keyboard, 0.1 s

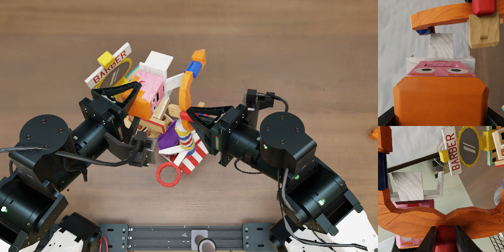R 15 545 187, -77 32 55, 9 91 -40, 18. L -87 519 211, 59 27 76, -1 94 -33, 54. Camera 896, 1 96 29, 100 -1 0

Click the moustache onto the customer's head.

R> r4 i1 x16 L> x16
